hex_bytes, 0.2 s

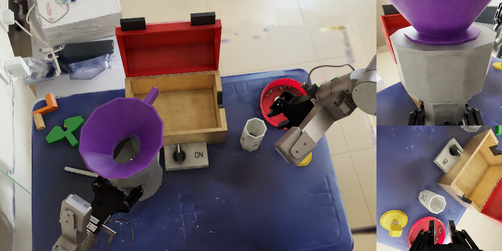R 181 807 327, -42 90 13, -65 -40 64, 23. L -122 860 225, 52 18 83, 85 -1 -53, 54. Camera 988, 0 93 36, 100 0 0

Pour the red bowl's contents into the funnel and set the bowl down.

73277E84E82D81187CA79800800800800800800744
